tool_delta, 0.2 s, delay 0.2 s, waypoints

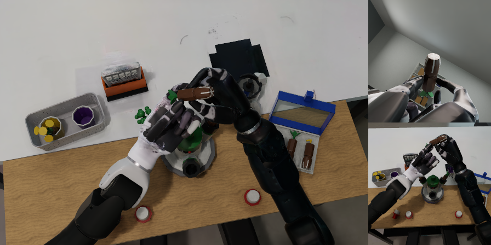R 13 644 290, -78 -54 -33, -4 -49 87, 20, tips 1 96 167, 0 137 178, -12 94 122, -29 102 125, -46 105 121. L -2 652 292, 46 -89 9, 29 24 92, 29, tips -2 105 158, -3 159 162, 11 110 106, 31 106 108, 49 108 108. Camera 1005, 0 94 35, 100 0 0

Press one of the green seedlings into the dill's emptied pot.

R498500500500500501480t500500500i500500500 L500501501500499500471t500503499i500495499r500500500
